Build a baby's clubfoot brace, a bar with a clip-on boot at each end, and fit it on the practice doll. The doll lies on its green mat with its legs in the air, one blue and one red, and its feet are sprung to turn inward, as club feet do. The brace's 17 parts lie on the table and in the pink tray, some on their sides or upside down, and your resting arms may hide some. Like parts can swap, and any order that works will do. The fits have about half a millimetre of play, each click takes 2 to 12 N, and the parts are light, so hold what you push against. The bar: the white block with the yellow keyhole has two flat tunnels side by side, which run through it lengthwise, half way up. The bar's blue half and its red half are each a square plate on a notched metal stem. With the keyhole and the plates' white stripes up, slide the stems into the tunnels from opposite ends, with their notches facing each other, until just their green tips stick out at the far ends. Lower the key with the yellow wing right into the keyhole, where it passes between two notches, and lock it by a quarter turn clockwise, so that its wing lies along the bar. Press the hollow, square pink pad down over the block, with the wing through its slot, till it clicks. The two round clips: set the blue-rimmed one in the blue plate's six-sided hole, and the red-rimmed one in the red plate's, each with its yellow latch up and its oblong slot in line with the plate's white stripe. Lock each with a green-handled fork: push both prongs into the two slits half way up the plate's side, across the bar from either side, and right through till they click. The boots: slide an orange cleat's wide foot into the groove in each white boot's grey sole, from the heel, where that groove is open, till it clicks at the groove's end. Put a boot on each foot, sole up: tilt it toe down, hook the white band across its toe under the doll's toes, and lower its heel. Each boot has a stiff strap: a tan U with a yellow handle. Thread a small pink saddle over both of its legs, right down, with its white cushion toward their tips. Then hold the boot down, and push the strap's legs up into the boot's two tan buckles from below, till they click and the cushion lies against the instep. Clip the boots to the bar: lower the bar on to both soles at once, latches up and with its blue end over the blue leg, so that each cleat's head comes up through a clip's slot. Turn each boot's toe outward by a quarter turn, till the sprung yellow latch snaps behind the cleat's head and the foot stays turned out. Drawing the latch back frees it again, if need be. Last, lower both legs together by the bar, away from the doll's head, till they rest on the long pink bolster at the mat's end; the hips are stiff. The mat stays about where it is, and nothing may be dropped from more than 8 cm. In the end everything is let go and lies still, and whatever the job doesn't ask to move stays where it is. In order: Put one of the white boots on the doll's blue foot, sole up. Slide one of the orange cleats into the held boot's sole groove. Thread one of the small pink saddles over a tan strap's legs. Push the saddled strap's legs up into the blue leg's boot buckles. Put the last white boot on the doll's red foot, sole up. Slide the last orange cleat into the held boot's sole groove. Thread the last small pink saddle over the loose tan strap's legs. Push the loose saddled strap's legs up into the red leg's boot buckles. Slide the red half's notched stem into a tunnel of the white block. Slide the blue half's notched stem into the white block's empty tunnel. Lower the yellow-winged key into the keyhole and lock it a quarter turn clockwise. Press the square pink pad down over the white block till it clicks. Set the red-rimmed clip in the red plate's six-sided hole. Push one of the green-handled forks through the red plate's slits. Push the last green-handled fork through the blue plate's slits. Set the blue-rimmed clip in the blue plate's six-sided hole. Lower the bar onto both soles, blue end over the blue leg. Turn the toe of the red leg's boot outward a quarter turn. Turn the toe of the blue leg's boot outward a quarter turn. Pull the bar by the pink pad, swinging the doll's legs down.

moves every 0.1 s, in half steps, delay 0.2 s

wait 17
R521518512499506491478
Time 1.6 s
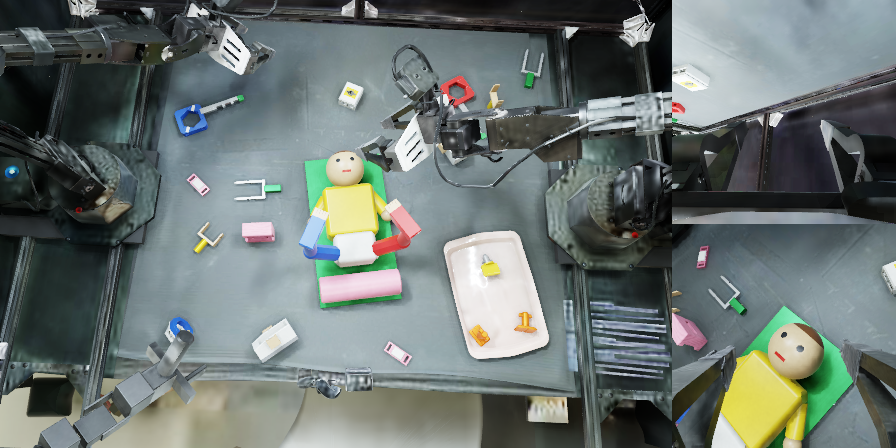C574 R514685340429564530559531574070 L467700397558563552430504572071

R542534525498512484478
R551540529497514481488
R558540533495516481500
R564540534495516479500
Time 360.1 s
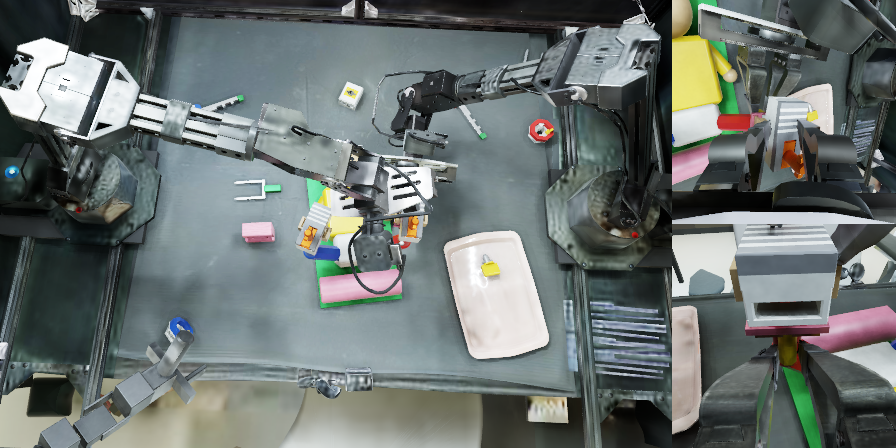C574 R532701305488516402401501512011 L531684307549587501587451501024

R501488498 L500520506
R501480498 L500520506
R501482498 L500522506
R501490498 L498522506
R500496500 L499520504
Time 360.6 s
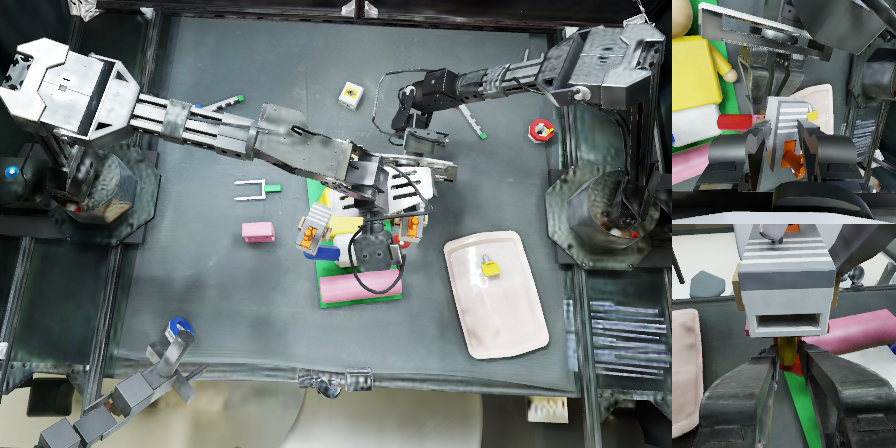C574 R532699305488516402401502512011 L531684307549587501587451501024

L499522504
R499496497 L500522506
L499522504
R501496498 L499522504
R501496498 L498524506
L499522504
L499522504
L499524504
L500522506
L498522506
L499522504
R500492500 L499526504
R500486500 L499526504
R499482502 L498530506
R500480500 L498530506
R497480501 L500528506
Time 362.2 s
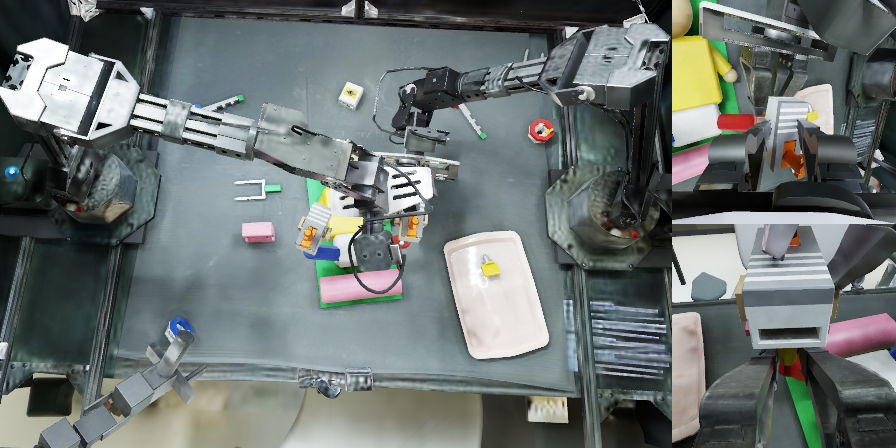C574 R532698304488516402401502512011 L531684307549587501587451501024

R497480501 L498528506
R497480501 L498528506
R497482501 L498528506
R497482501 L498530506500498506500
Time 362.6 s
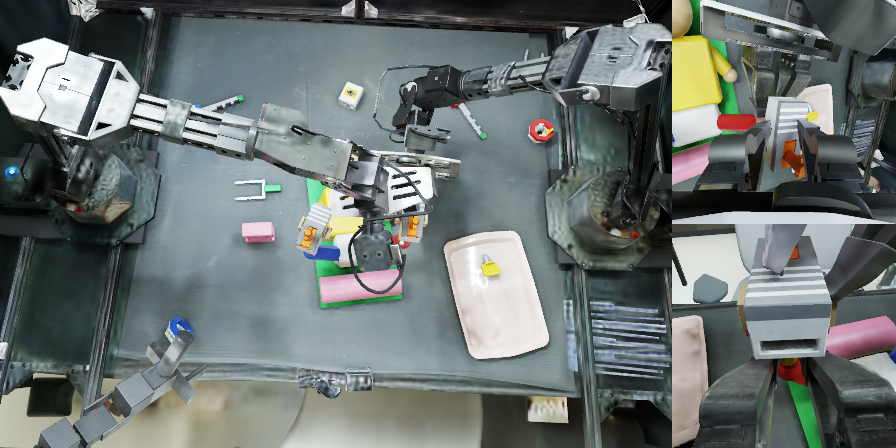C574 R532697304489517402401503512011 L531684307549587501587451501024

R497482503 L498530506500498506500
R497482503 L498526506
R497482503 L496528505500498506500
R497482503 L498530506500498506500
R497480503 L497528507500498506500
R497482503 L497530507502498507500
R497482501 L496530505500498506500
R497482503 L496528505500498506500
R495484502 L496528505500498506500
R495484502 L497528507500498506500
R495484502 L498526506502498507500
R497482503 L498528506502498507500
R495484502 L496526505
R497484503 L497526507
R495484502 L497528507500498506500
R495484502 L496528505500498506500
R497478503500502506490 L495528507502498507500
R497474503500502506490 L497528507500498506500
R497474503500502506490 L495530507500498506500
R497474503498502506490 L498530506502498507500
R497474503497502507490 L495528507502498507500
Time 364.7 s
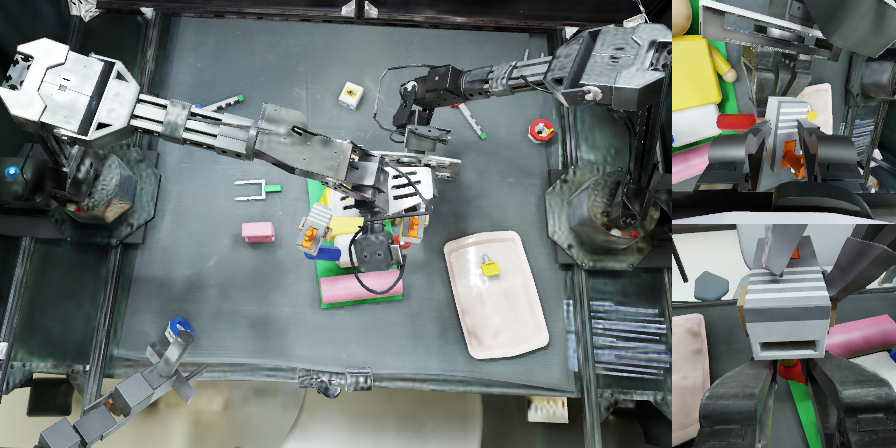C574 R533697304489518402401503511011 L531684307550587501587450501024

R496474505497504507490 L495528507502498507500
R495474502498502506490 L495526507502498507500
R494476504497502507490 L495528507500498506500
R495474502497502507490 L495528507500498506500
R494474504497502507490 L495530507502498507500
R495476502498502506490 L495526507500498506500
R494474504497502507490 L495526507500498506500
R497474503497502507490 L495526507500498506500
R495476502497502507490 L495526507502498507500
R494474504497502507490 L495526509502498507500
R497490501499502504522 L495528507502498507500
R500504500500500500521 L495528507500498506500
R502508501501500498515 L495528509500498506500
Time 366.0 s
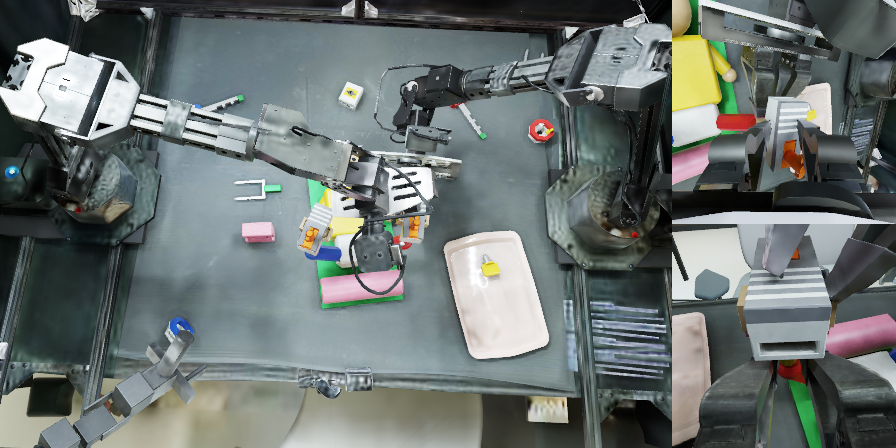C574 R533696304489518402401503511014 L532684307550586500586450501024

R499514502 L497528507500498506500
R499516504 L496526509502498507500
R499514504 L496528509502498507500
R498526510 L497530507500498506500
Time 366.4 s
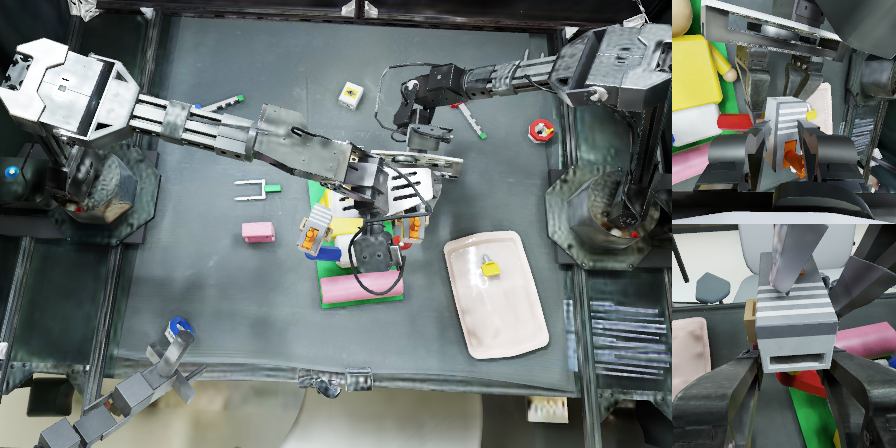C574 R533695304490518402401502511031 L531684307550587501587450501024

R499536514 L497528507500498506500
R500532532 L496530509502498507500
R501528546 L496526509502498507500
R500526554 L496530509502498507500
R498528549501506496500 L497528507500498506500
R499530547502506494500 L496528509500498506500
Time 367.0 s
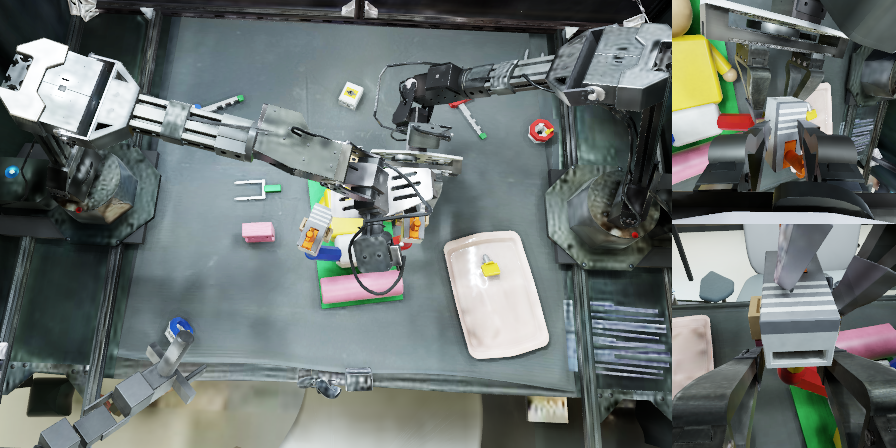C574 R534694305492517402400501508031 L531684307550587501587450501024

R499530547502506494500 L496528509500498506500
R499532547502508494500 L496528509502498507500
R499532547503508493500 L496526509502498507500
R499532547505508493500 L497528507500498506500
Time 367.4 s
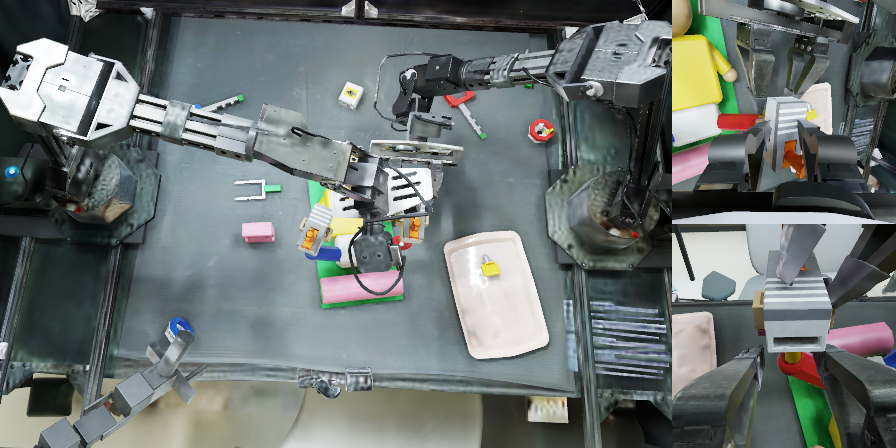C574 R534693308493517402400500507031 L531684307550587501587450501024

R500534545503508493500 L497530507500498506500
R500534543503508493500 L496530509502498507500
R501534537503508493500 L496528509502498507500
R498536532503508493500 L496528509502498507500
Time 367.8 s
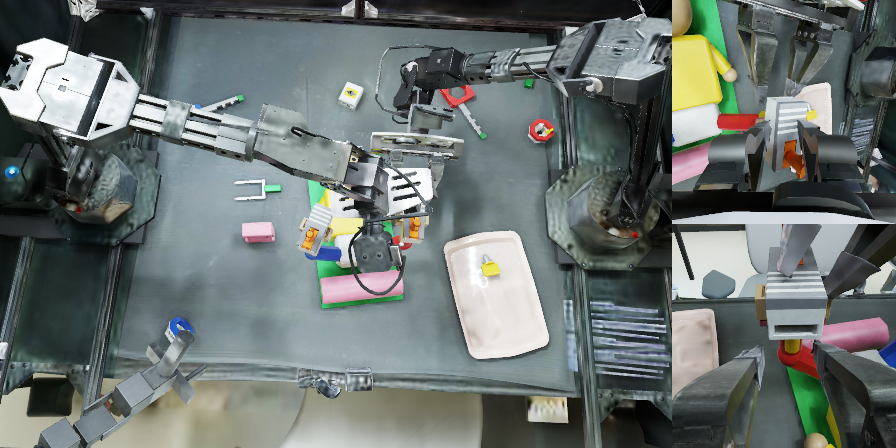C574 R534693312492517402400500508031 L531684307550587501586450501024

R497536529503506493500 L495528507500498506500
R497534529502506494500 L497530507499498508500
R497536529503508493500 L496528509500498506500
R498536527503508493500 L496528509502498507500
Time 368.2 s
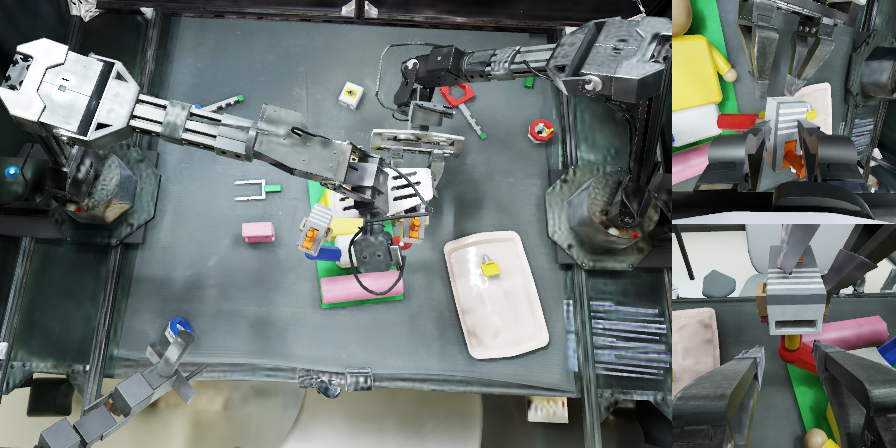C574 R534693312492517402400500508031 L531684307550586501586450501024

R498536527503508493500 L496528509502498507500
R498536527503508493500 L495528507502498507500
R497536529503508493500 L496528509500498506500
R498536527503508493500 L496528509500498506500
R498536527503508493500 L496528509502498507500
R498536527503508493500 L496528509502498507500
R497534529502508494500 L496528509502498507500
R500500500500500500500 L496528509500498506500
L497530507500498506500
R500506506 L495530509502498507500
R498514510 L496530509502498507500
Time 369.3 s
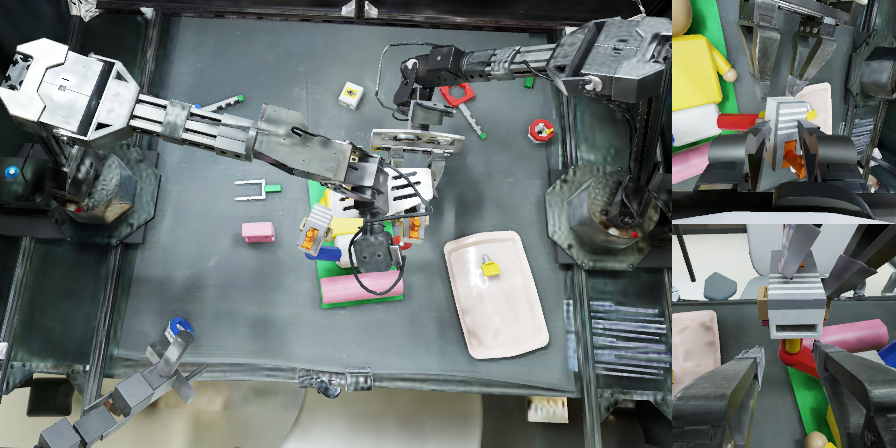C574 R534691312493516401400500507031 L531684307550586500586450501024

R499514508 L496528509502498507500
R499510508 L497526507500498506500
R499504504500502500500 L496528509502498507500
R499500502 L496528509502498507500
L496528509502498507500
L496528509500498506500
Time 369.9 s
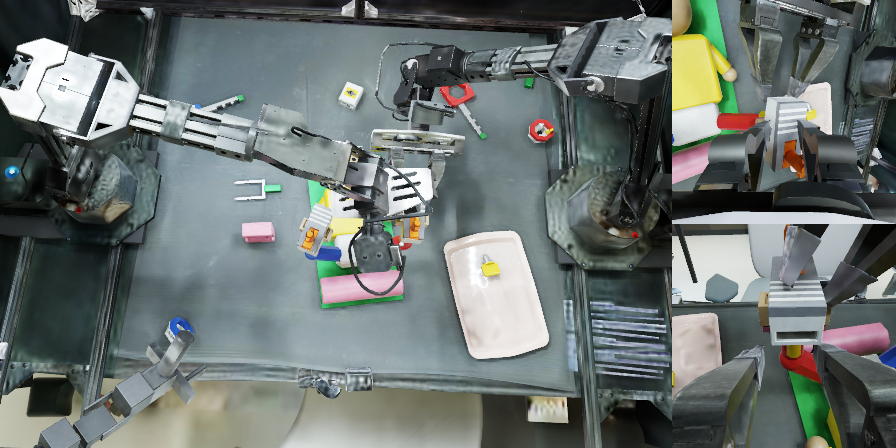C574 R534691312493516401400500507031 L531684307550586500586450501024

L496528509502498507500
L496528509502498507500
L496528509502498507500
L496528509500498506500
L496528511502498507500
L496528509502498507500
L496528509502498507500
L496528509500498506500
L496530509502498507500
L496530509502498507500
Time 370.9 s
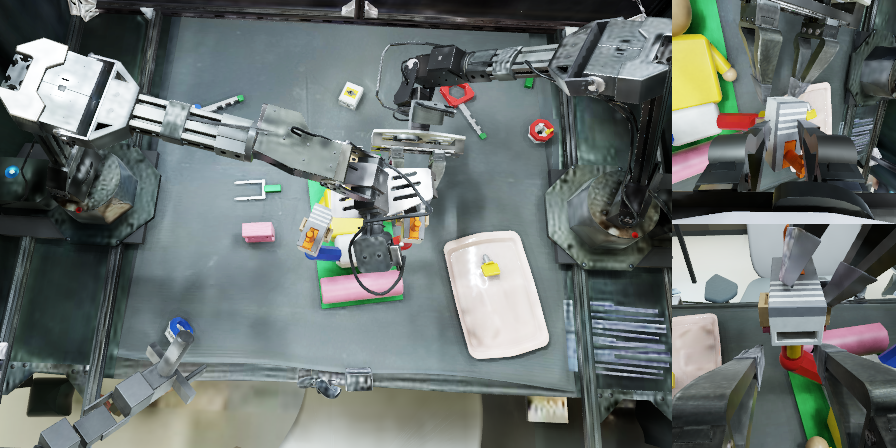C574 R534691312493515401400500507032 L531684307550586500586450501024

L496530511501498509500
L495530509501498509500
L496528509502498507500
R502502529500500500539 L496528509502498507500
R502500556502500501539 L496528509502498507500
R505514581510508495525 L493524508502484507500
R505536597520520488506 L489520506500470506500
R505540575517518485500 L490520505502476507500
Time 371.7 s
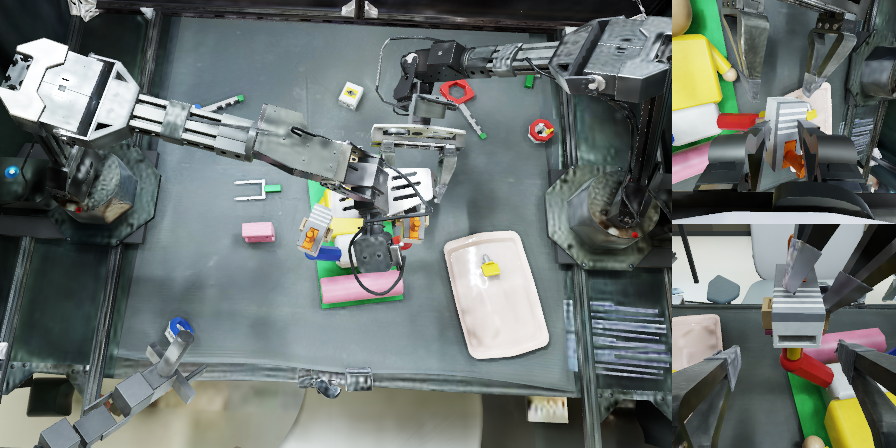C574 R535689315494515401400498506067 L531684307550586501586450502024

R507544569519520484500 L490514505502476507500
R511548571526522482500 L489510502500468506500
R517552584529528481500 L487510499502462507500
R525554591530532479500 L488504498502462505500
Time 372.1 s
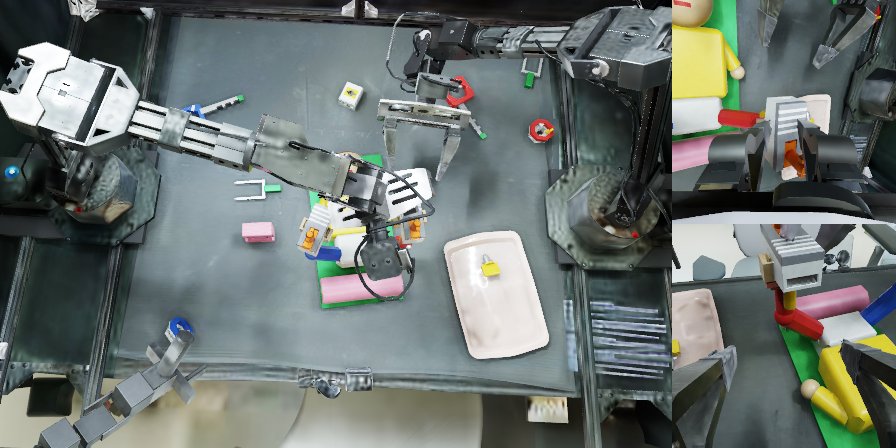C574 R535693326485525404401502516069 L530684306548587508585451517024

R519540566519524484500 L493506502503476503500
R523538563519522484500 L493502502501478503500
R529544569521524480500 L492496499500470500500
R526538560517520483500 L494498500502476501500
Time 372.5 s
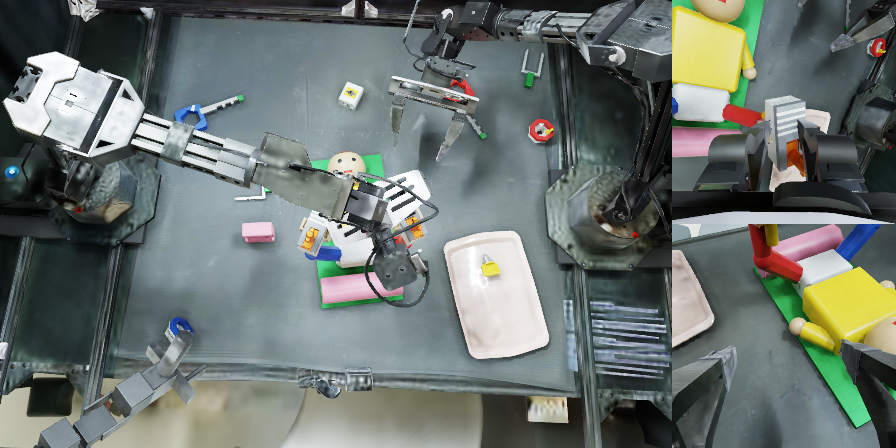C574 R537698338473540412405506532069 L528684306544588517581453533024

R531538568517524483500 L496494500502476501500
R537542570520526482500 L496490500502472501500
R532538562517522485500 L496490499502478501500
R537538566517522483500 L503468499501488498500
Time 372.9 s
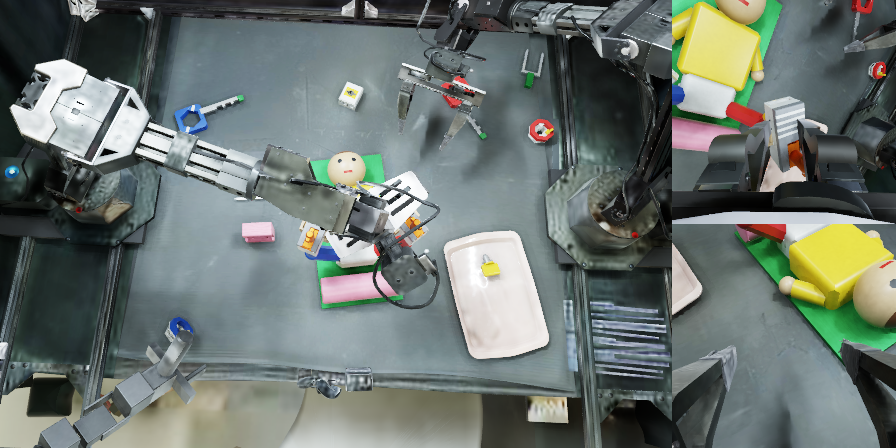C574 R541702346466551421410508543069 L526684306540589524575453546024

R541540572520524482500 L506448496
R537534564517522485500 L507448494
R545536567515524482500 L504450495
R550536571518526481500 L502444494
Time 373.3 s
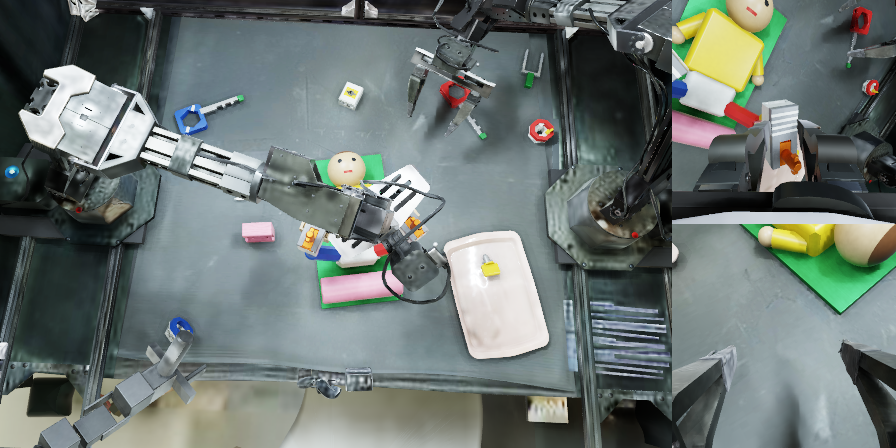C574 R545706356460561432417508555069 L525679306537589528571454553024

R544534562515522484500 L502450494
R550534565517524485500 L502468494
R557534569517526483500 L504484495
R553532562515524482500 L503490493
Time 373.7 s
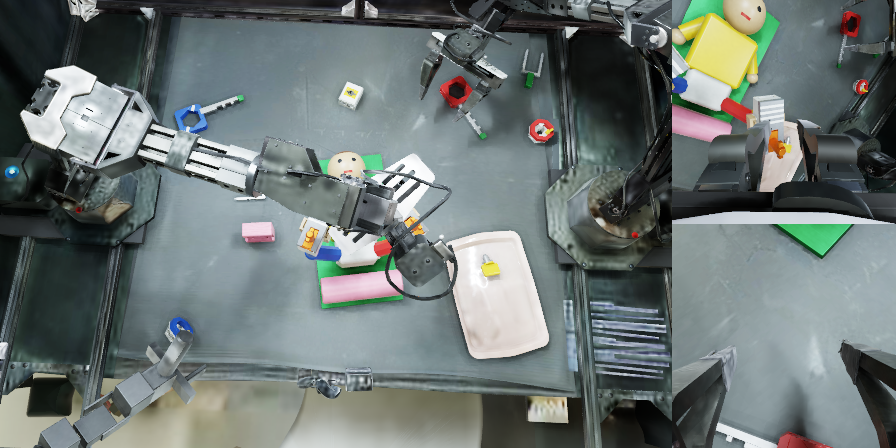C574 R550709366456570443425507566069 L525671306537588528571453553024

R557530563515524482500 L505492493
R558530561515522484500 L505492493
R558530561515522484500 L504492495
R543524543509518488500 L504492495
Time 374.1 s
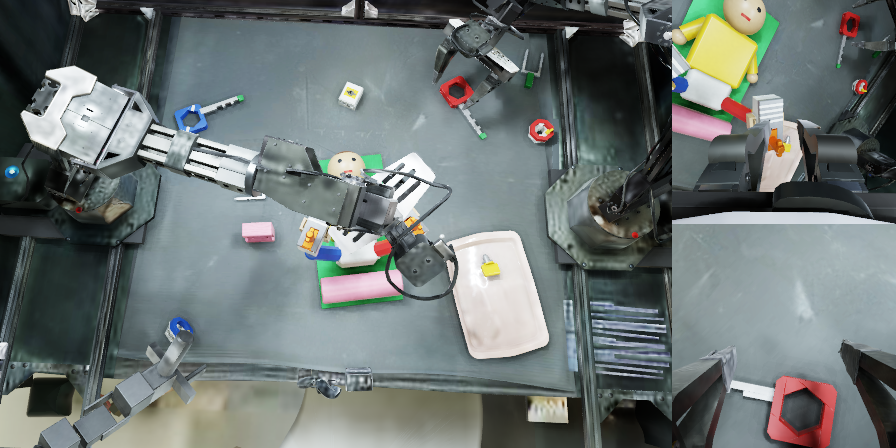C574 R557712375455578456434505575069 L525671306537589528571454553024

R541522533506514490500 L504494495
R539520532506512490500 L503494497
R538520534508514490500 L504494495
R538520530506512490500 L504494495
